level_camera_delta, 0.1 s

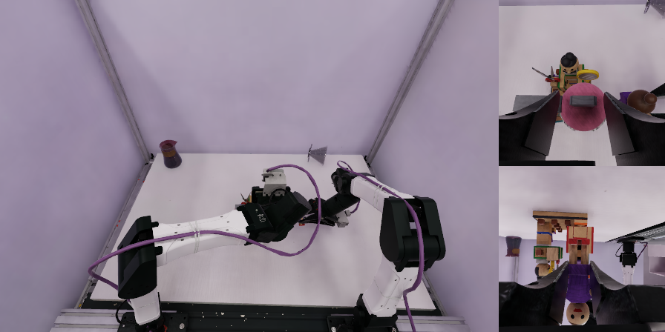R 187 712 437, -60 80 -3, 7 2 -100, 27. L 55 597 433, -2 33 94, 100 2 1, 59. Camera 825, 0 71 70, 100 1 0

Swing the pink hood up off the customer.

R500500500500500500473 L503501499499501499499
